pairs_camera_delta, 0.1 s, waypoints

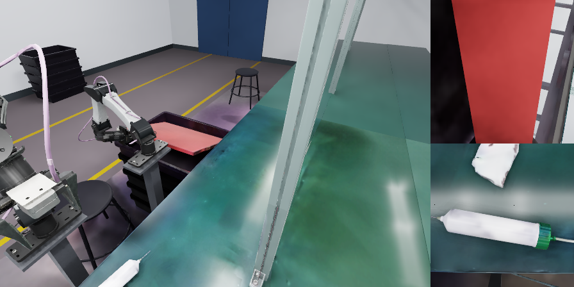R -304 148 438, 40 85 33, -48 50 -72, 90. L -478 -55 1400, 67 -11 74, 15 -95 -28, 14. Camera 678, 1 -82 -57

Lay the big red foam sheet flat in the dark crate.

R: position x=+0 y=+0 z=+0 | L: position x=+2 y=+14 z=+13 rotation rx=+0.8 ry=-0.2 rz=+1.2 grip=-14
